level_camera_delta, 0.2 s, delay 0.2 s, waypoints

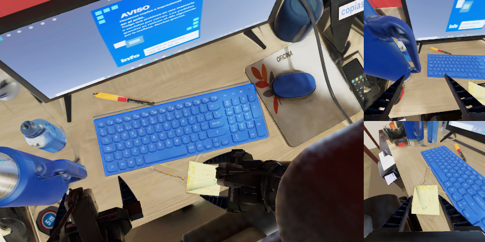R 57 876 43, -77 64 7, 11 2 99, 68. L -167 759 15, -25 59 77, 95 1 31, 101. Camera 887, 0 98 20, 100 0 0

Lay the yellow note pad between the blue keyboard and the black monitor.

R501484498500499500459
